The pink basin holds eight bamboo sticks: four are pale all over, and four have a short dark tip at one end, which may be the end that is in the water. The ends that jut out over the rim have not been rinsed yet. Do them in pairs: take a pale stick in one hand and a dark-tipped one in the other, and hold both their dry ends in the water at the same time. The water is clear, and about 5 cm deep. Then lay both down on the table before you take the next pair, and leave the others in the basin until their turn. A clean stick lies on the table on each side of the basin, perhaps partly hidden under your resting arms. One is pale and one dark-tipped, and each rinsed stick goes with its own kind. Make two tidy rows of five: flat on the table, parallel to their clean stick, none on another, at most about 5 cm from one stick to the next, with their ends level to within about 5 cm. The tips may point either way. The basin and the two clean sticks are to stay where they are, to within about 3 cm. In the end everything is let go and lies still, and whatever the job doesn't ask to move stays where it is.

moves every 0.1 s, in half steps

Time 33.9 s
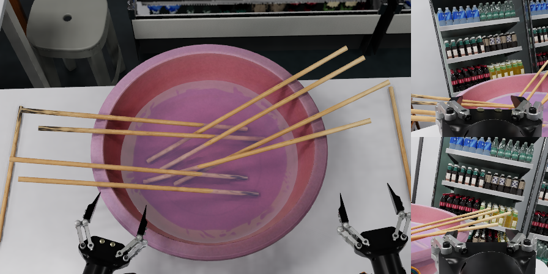C563 R574736345486506599597479515087e613739186 L463736340523505597596516477087e421738181

R488502505498494494490 L504502502496506506491
R477502510495488486490 L506506504491510511491
R461502517494480476484 L507504511487516519484
R448502521492472469489 L513506513484522525489
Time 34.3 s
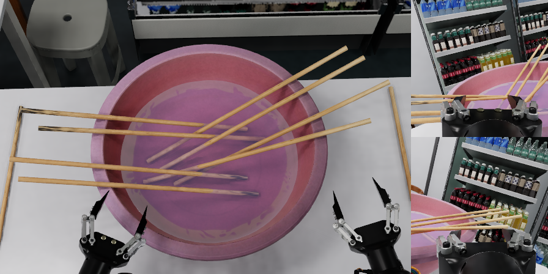C563 R568737348477512596591468526072e619737192 L465738341531516594591524466073e414734185

R438504526490468465484 L513504515482526531484
R436504530491466461489 L515510515478528535489
R432504529489464459484 L515508517478530535485
R434504532489464459489 L515508517478530535490
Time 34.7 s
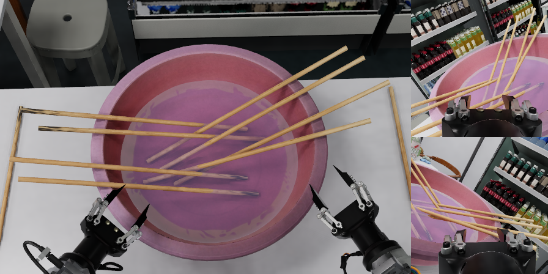C563 R554739353459530586569449551054e631730211 L469741343543540581574536443055e401724200

R434504532491464461484 L513510519478528535485
R436508532491464461489 L513510519478528535489
R436514532491464459484 L513510519476528534484
R438514534491464459489 L513510521476530534489e484442615
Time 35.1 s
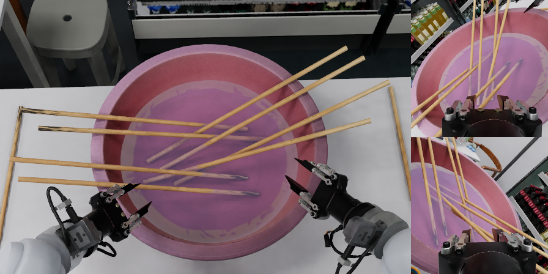C563 R540743358449550570535438570036e634722235 L472745345546565561549539422037e396715220

R438522532491464459493 L512510523478530535493e496442616
R438526534491466459500 L508512523477528537500
R436534532491464461500 L515512521476528534500
R438536532491464461500 L517512521476530534500
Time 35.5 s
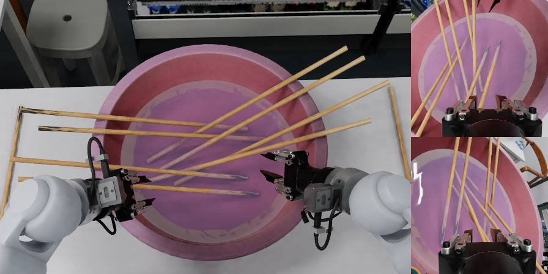C563 R527749363450570552496439579032e627715259 L475748348537585538521532408033e398704243

R450536529492470465500 L513510521480526531500
R454530525494474470500 L511508519482522525500
R471522518496482478500 L507506513487514517500
R479514515497488486500 L503504510491510513500
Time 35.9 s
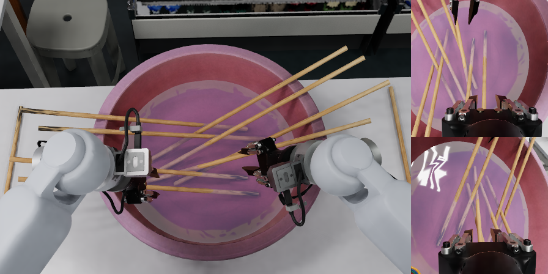C563 R518755367457580541472445578032e616710274 L477749350527594523503523403033e404697259

R493508510499494492500 L500504504495504508500e505470520
R496504504 Le496478506
R502502500 L494502502
hold
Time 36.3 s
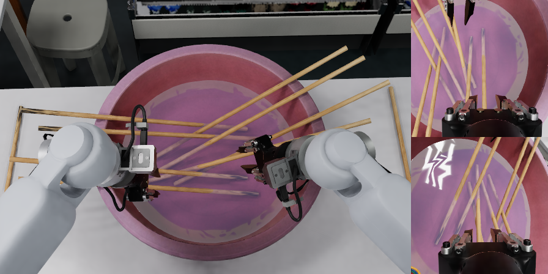C563 R518756368458582540469446578032e614709277 L477750351525594521501522402033e405694261

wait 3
R495520510 L498522506
R491538519 L495542512
R490552523 L497558510
R492554526 L497560510
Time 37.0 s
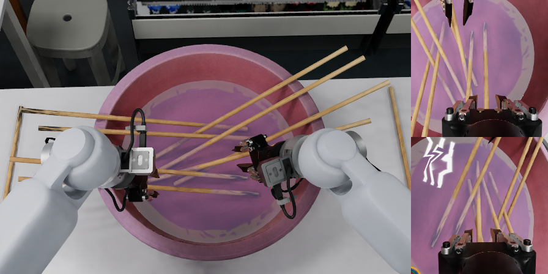C563 R516762372458581540468446578032e611711277 L476757353525594522501522403033e406696261

R495544522498502500494 L497548508500500500495e504504502
R497534516498502500494 L500536504500500500495e502498502
R499518510500502500469 L498518502500502502469
R500510504500500500472 L498508502500500500472
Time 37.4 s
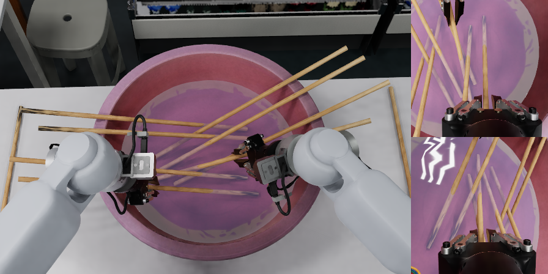C563 R515768374458582540469446578013e608713278 L476763354525594522501522403013e406697261

R498504502500500500483 L502502500500500500484
R498502502500500502491 L502502500500500500493
R500502500500500502491 L502500500500500500493
R500502500500502500491 L502500498500500500493
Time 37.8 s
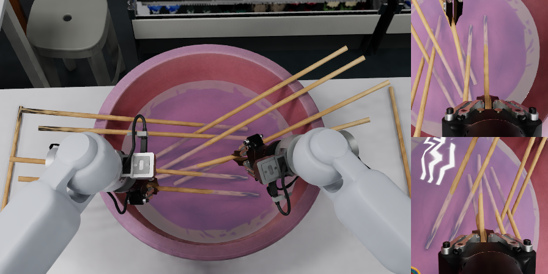C563 R515768375458581540469446578009e608713278 L476764354525594522501522403009e407697261

hold
hold
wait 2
R496478502497502508491 L506486500500496494493
R492454505497506516491 L510472503503492488493
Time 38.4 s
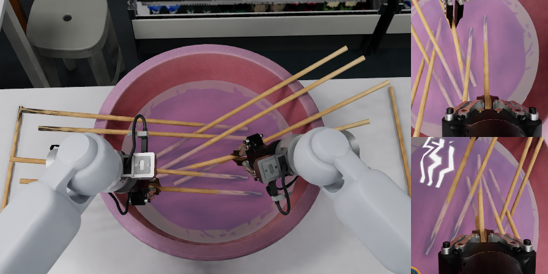C563 R514766374456581539472446579009e608713278 L477762354527594523504522403009e406697260

R489416513496512526491 L513448509505484478493
R487392517496516534491 L517434513508478472493
R482370527495522540491 L520426527510472469493
R478360533495526544491 L523424538510468465493
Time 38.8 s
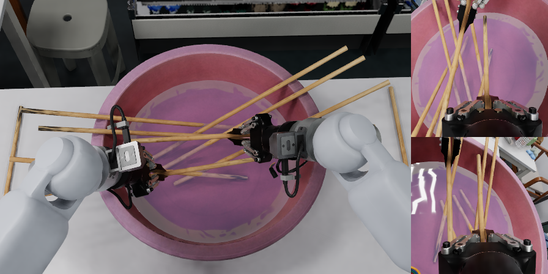C563 R511744378442570543497446584009e608714277 L482749359541585534526525407009e403699256

R471360540495528548491 L522426556510462465493
R469368544495530548491 L521430570510456467493
R471388544493532546491 L517432579510454473493e472388522
R471398544493530546491 L510432587510450475493e490412527
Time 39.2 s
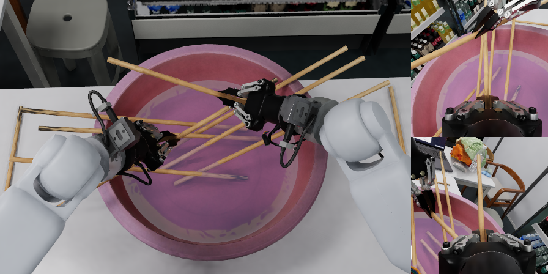C563 R504719387433551554533455583009e602719277 L487734373547571553559520422009e401692257

R475416540495530544491 L510430591512450473493e510464527
R481426541495532544491 L516432583512454473493
R486444535495530544491 L521438576514456471493
R492452534495528544491 L519440569516456469493
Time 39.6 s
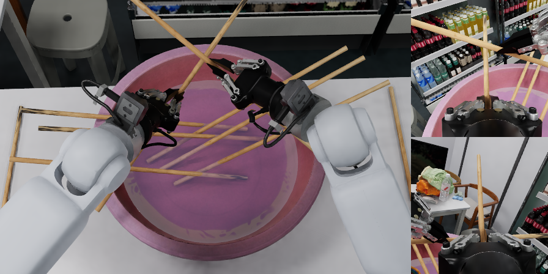C563 R501706396434531568563474573009e589729274 L489721391536556575586512450009e406693262

R510480527497526544491 L514458553518458467493e531534516
R523500520499526542491e465552452 L511470539522460467493e527530512
R537534511499526540491e486554435 L499508512526462474493
R542550501503522538491 L501536488530464472493
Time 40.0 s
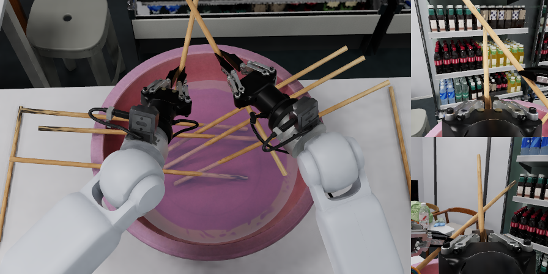C563 R505706400440514579579493561009e581738266 L489715398523535591597499476009e412701264

R542564495504520534491 L496558470528470476493
R544564495502520530491 L495562462528474478493
R534554496502516524491e517522455 L492556465523480484493
R528546496503512520491e534510472 L496556468517484487493
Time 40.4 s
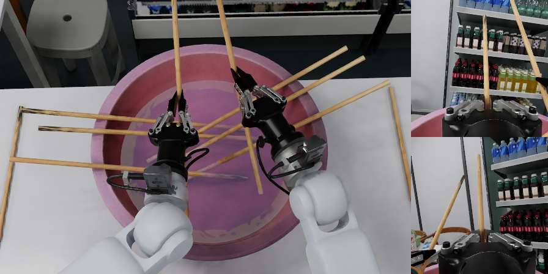C563 R513717399450498587586511550009e578747252 L488725392508513599599487494009e417717257

R518536495501506510491 L491534481513488491493
R508526497499504508491 L495528486506492494493
R506506500 L494510496504494496493
Re518496505 L500504498
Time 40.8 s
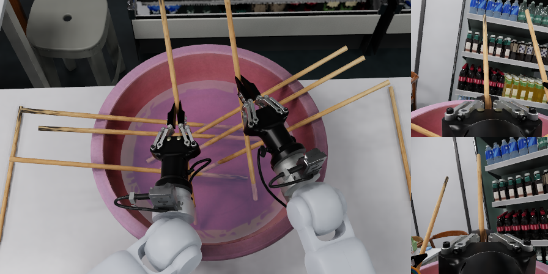C563 R516723398453495588587516547009e580749249 L487731389501506600598482500009e420722255

R504496502e520494507
R500494502
R498494502
R498494502
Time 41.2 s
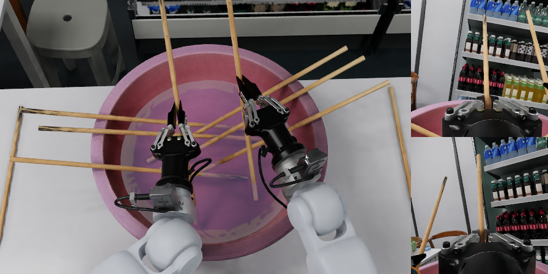C563 R516723398454495588587515547009e582748249 L487731389501506600598482500009e420722255

R498494502
R500496500
hold
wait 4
R514488505492506501491 L481486507494498498492
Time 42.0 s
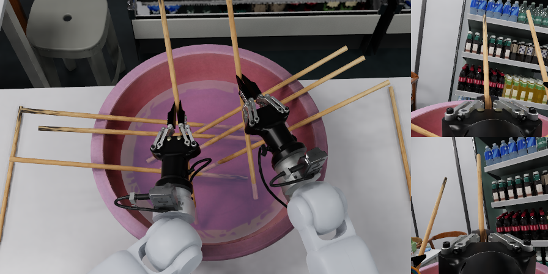C563 R516723398454496589587516546009e582748250 L486731389501507600598481501009e419722255

R527476510484512503491 L463472512486496495493
R551448516478520504491e510486525 L435440518480492493493
R567432521472524506491e507478541 L421424519475490490493
R583422518468526504491 L397412513471490490492
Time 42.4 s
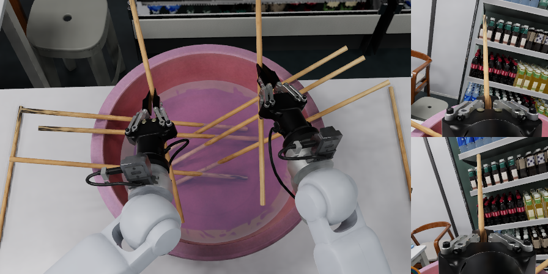C563 R528716402468515594592526528009e584744255 L472723391496526597597477510009e413715255

R597426515464528506491 L381416506469492490492
R614446502468524502491e606430563 L367436487472496494492e444456470
R627468491474518494491e657414547 L364458471476500498492e439460450
R632504475477514488491 L365488455478504500492
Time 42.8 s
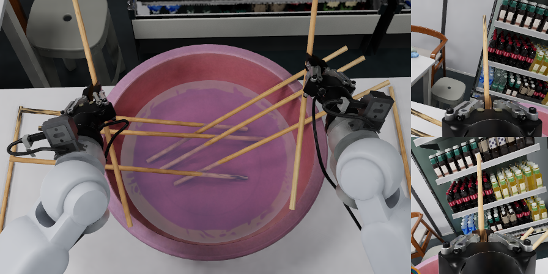C563 R552710401482537591595532505009e601732264 L446713387496546589596477516009e401705248

R626514469481510487491 L367498451480506503492
R625534462481506489491e627434463 L367512445480508505492
R631540461483504487491e624430450 L370522441481508507492
R629552459483504485491 L372538439481508507492e450432416
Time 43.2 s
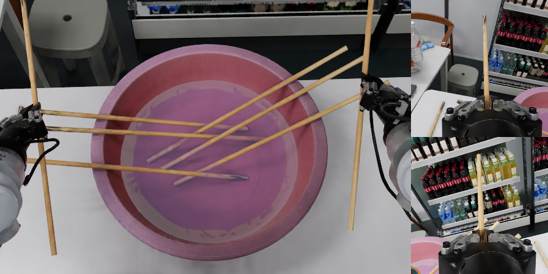C563 R578717393490551586597524497009e625719256 L420716376500558582598482512009e389694232

R621564456481502487491 L378546439479510507492e459432423
R611580456481500487491e582434437 L386566440479510509492
R611590458481500485491 L394578443481508509492
R581620461477498484491 L423614449479506509492
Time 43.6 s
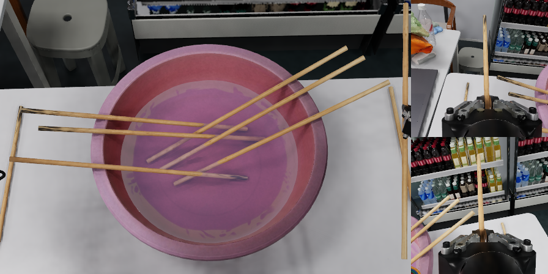C563 R600733384495562578599514495009e640708245 L399729364502568573599490507009e383684219

R562632466475496484491e530462476 L443632456481506509492
R538642471477492486491e517472491 L478646466481506507492e502504502
R532636478481494487491 L492650477483504507492e507516519
R515630483483494491491 L511642489487504507492
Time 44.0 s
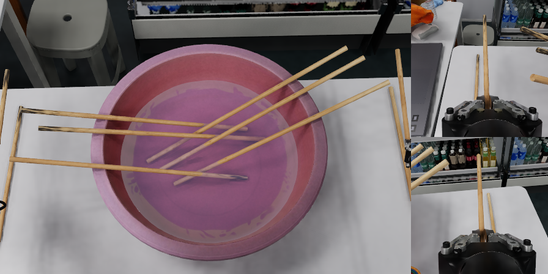C563 R607760379498573568600504499009e643705243 L394757359500575566600496503009e383686220

R507622486484494493491 L515636493490502505492
R507604490488496495491e493498518 L512616495492502503492
R505590492492498497491e497492520 L508600497494502502492
R506564498496500496491 L502576498
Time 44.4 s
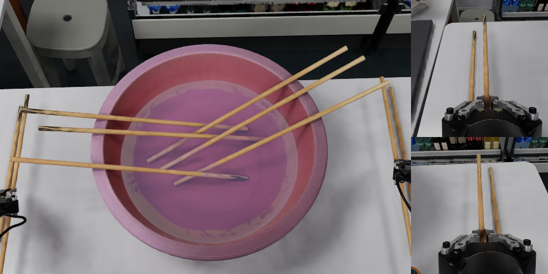C563 R608780378498578563600501502009e641706245 L396778359499578563600499502009e386693225

R504552498 L502564496496500500492
R498534500498498500491 L500542496e505502516
R502526498e501484514 L502528498e503496514
R502512500e503480512 L500512500
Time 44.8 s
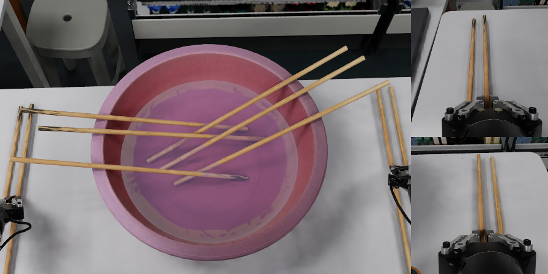C563 R607786377498579562600501502009e640706247 L396786358499579562600500502009e387694227

R504502500 L502504500
L504502502
L504502502
L504502502
L504500500
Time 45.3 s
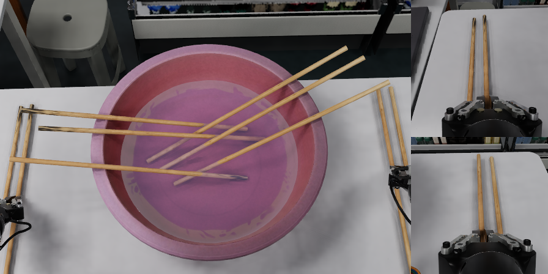C563 R608786377498579562600500502009e641705248 L396786358499579561600500502009e387694227

hold
hold
hold
R500500500500500500517 L502500500500500500518
R500500500500500500517 L502500500500500500518
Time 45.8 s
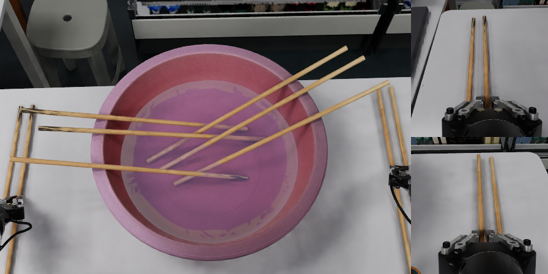C563 R608786377498579562600500502016e641704248 L396786358499579561600499502016e387694227

R500486498500498498514 L502486496500502502515
R500474494500496498500e514466501 L503472492
R487452491502484494500e522452500 L513452485500512506500
R473438490503472488500 L529436480499522508500
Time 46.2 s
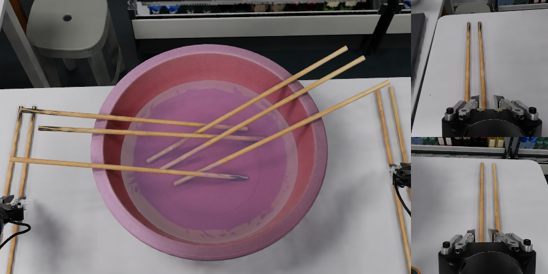C563 R607779376496578562599497510024e644698247 L399779356501579561600502496026e386690225

R450430493503460486507 L550428479499532512507
R438426496505454484507 L564430478499538514507e487454483
R434426499505450482505 L576430477499540514500e489456489
R430428499505448480500e505448520 L576432477497542518500
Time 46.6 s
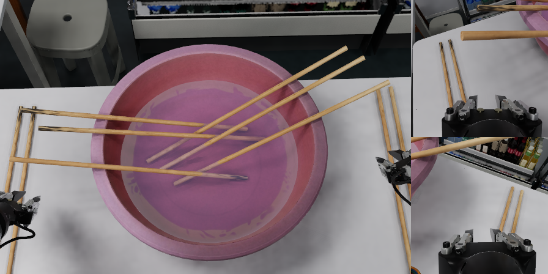C563 R594765375484578561589484543031e646691248 L412765351509581558594512469032e383682222

R430430501505448480500e502446526 L578436479499544516500
R432432501505446480500 L579436483499544516500
R430438503505448480500 L575442483499542516500
R427440505505448480500 L579440491499542516500
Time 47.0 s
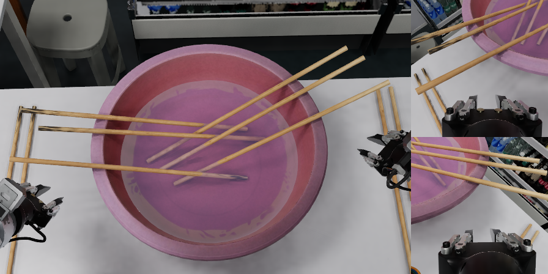C563 R580752375472579555562471573031e645682254 L428753348518583553578521441032e383678223

R423446505505446482500 L578448497499542516500
R427450509507448480500 L576452503499544518500
R425468507505448480500 L577462511499544516500
R421478507505448480500 L577468521499542516500
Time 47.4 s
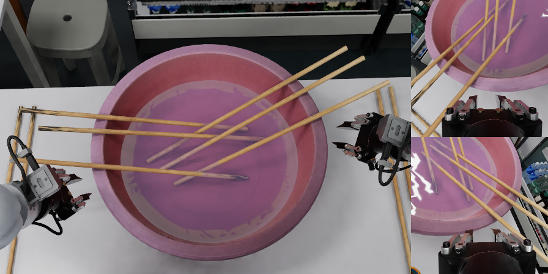C563 R564743376463581545524461589031e639677264 L444744348523586545551528419032e385672233

R423496507507450480500 L572484527499542516500
R421506507507448480500 L574496533501542516500
R420522505505448478500 L572514535501542518500
R419528506505450478500 L572524535499542518500
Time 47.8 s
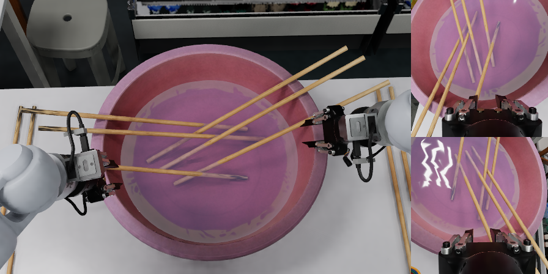C563 R547745376460585534483456588031e629674276 L461745354526589537519532407032e392669249

R429530505505456482500 L560530530499536516500
R441528506505462484500 L548528529499530514500
R462522505503474488500 L533522520499520510500e535486546
R472514502503482492500 L523514516501514508500
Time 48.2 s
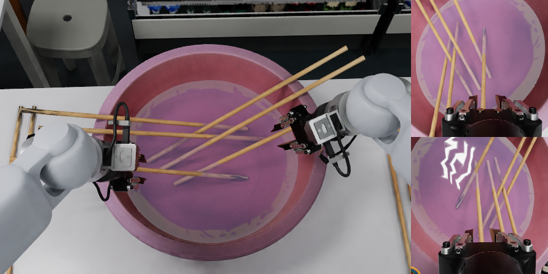C563 R536750377461588527457457579031e619673285 L471749359525592531498533406032e400667261

R490508503502492496500 L507508509500506504500
R494504502 L502504504
L496502504
hold
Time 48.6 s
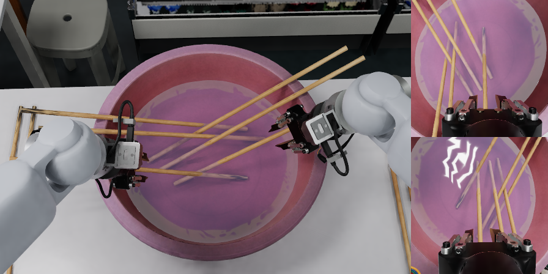C563 R535751377461588527455457578031e618673286 L471750360525592531496533406032e401666262

hold
hold
hold
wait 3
R497520508 L500520506
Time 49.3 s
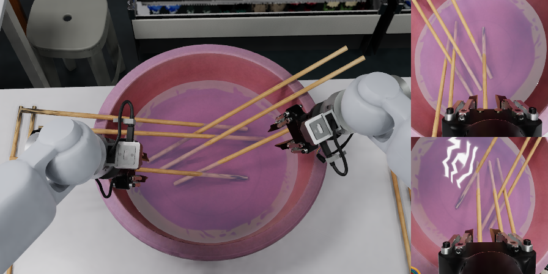C563 R534751378461588527455456578031e617674286 L471751360525592531496533406032e402667263

R493540516 L497538514
R493552518 L495552518
R495552520 L493552520
R499540518498500500496 L495542516500500502495
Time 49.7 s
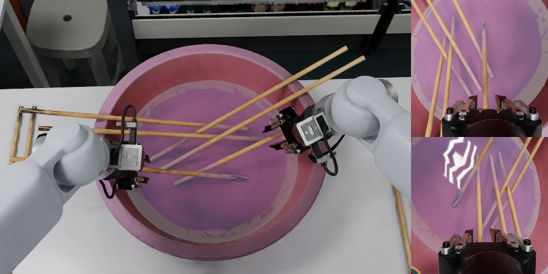C563 R533760381461588527455457578030e612677289 L471760363525592530496532405032e404670265

R499532512 L495530512502500502495
R501516508500502500469 L497514508502498500469
R500508502500500500471 L498508504500498500472
R500502500500500500483 L498502504500500500484
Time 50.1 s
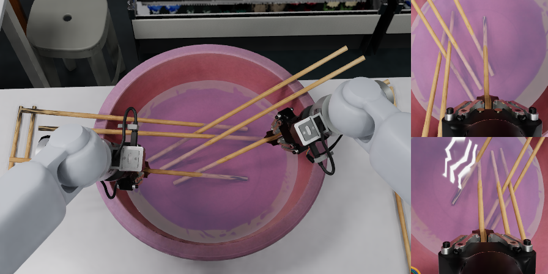C563 R533763383461588526455457578009e610679290 L471763364525592531496533406009e405672266

R500500500500500500492 L498502500500500500493
R500500500500500500492 L498500500500500500493
R500500500500500500492 L498500500500500500493
R498482502499506508492 L506488500502494496493
R496464504499510516491 L512476499503490490493
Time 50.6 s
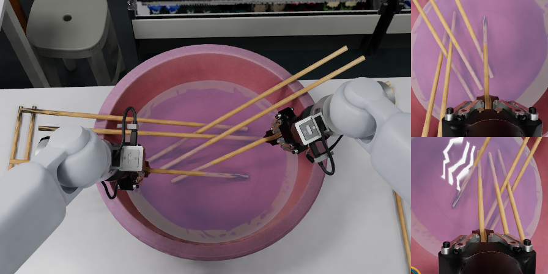C563 R532761383459587527458456579009e612679289 L471762364526591532499533406009e404672265

R493434510500518524491 L524454504505486482493
R489416513500526532491 L529440510507480478493
R481406517500532536491 L535430520510474475493
R479408521502536536491 L536428529510472473493
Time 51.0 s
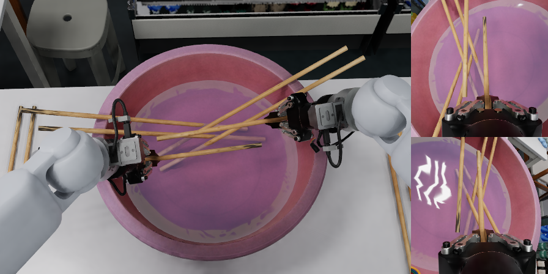C563 R530745386447576537487450585009e619679284 L477750367534585541520536409009e401674262

R472412522502538536491 L535432541510470475493
R472418524502540536491e524534476 L533438550510468475493
R470424528504540534491e513540481 L536442557510468475493
R468428528504540534491 L536446559510466477493
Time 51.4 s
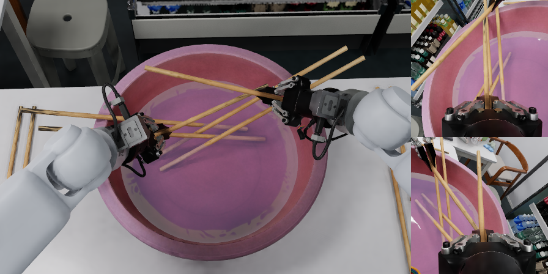C563 R525729393444561556527450582009e623685280 L483739378536575555548536420009e402678262

R470434530502542532491 L536446563512466477493
R470440532502542530491 L534448564512466475493e526512526
R464444530504540530491 L530452564510466475493e530508530
R468448530504540532491 L523452568511466479493
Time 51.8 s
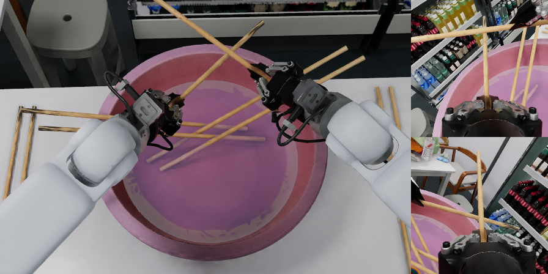C563 R520717401453548574562458566009e619695280 L489729392532564570573531439009e408683267

R472456528506542532491e457548511 L524456564514464477493
R476462528506542532492e451544515 L522464558516466475493
R484480523508540531492 L513478547518468471493e527526514
R492490524510540533492 L501488542522468471493e520524507
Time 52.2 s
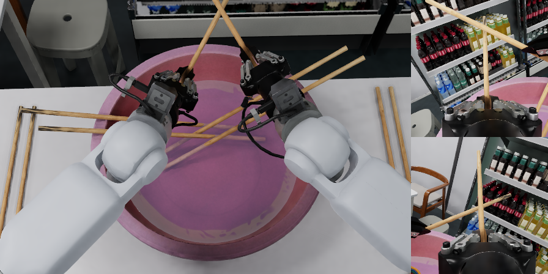C563 R517711408470534589587472540009e609706282 L492721403523548585591521463009e415692271

R511526513514538535492e459564487 L482510523528470476493
R526548508518536533492e470562476 L478528506532474472493
R536576500516530525492 L470540492530478472493
R530580498516526523492 L469538486530482476493
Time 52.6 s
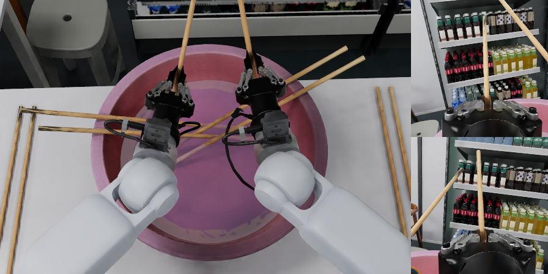C563 R523718409488515598599490514009e601719277 L487725405514522596598509484009e416704267

R532574498513522519492 L473530486525486482493
R524566498509516515492 L477530488519488485493
R520542499507510511492 L484516493515492489493
R516532501504508506492 L488512495509494493493
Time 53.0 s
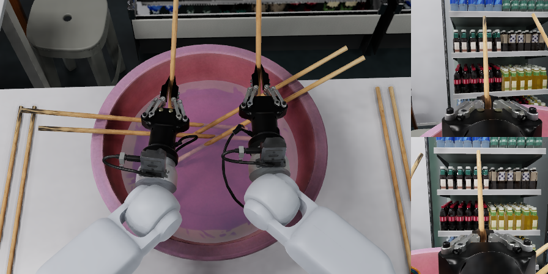C563 R527729409497507600600499503009e597727273 L483730403508508599600500492009e418712263

R508514501 L492502497504496496493
R502504500
L500494502
L500494502
